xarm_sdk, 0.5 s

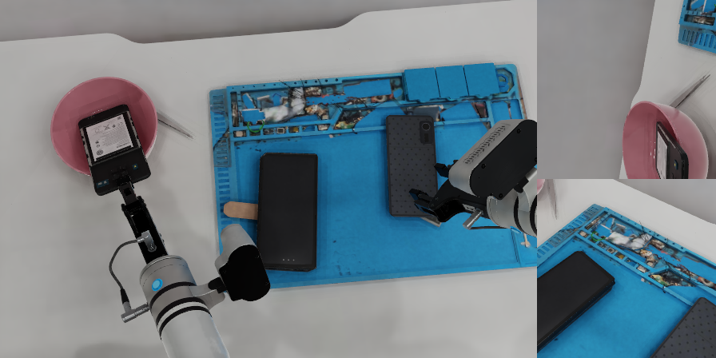R 391 -223 108, 45 32 -83, 61 -79 3, 42. L 418 166 116, 83 31 -45, -43 -13 -89, 32. Camera 162 19 939, 30 -4 -95, -12 -99 0
right.set_servo_cartesian([391.3, -223.5, 107.8, 178.0, -33.4, 38.9])
right.set_gripper_position(574)
left.set_servo_cartesian([418.0, 165.9, 115.7, -117.0, 1.5, -70.1])
left.set_gripper_position(442)

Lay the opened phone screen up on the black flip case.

right.set_gripper_position(586)
left.set_servo_cartesian([418.3, 165.4, 113.9, -117.1, 1.7, -70.3])
